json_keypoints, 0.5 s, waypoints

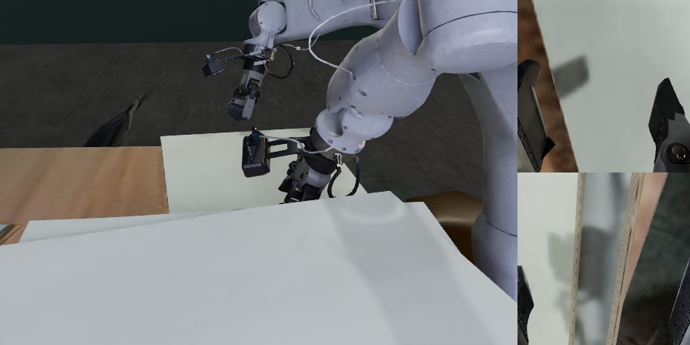R 449 -534 73, 29 40 -87, 23 -91 -34, 85. L 393 5 101, 41 -37 -84, -6 -92 38, 61. Camera 499 988 579, -6 -92 -39, -100 6 0
{"right": {"points": [413.5, -581.8, 177.2, 436.6, -486.2, 90.6, 460.4, -582.5, 54.8]}, "left": {"points": [344.8, 48.7, 201.1, 391.1, -32.6, 115.8, 395.8, 42.0, 85.4]}}

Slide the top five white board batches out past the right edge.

{"right": {"points": [408.9, -574.3, 143.5, 430.9, -479.2, 56.1, 454.8, -575.3, 20.8]}, "left": {"points": [342.0, 47.9, 145.0, 387.3, -32.3, 58.3, 391.6, 41.6, 28.8]}}
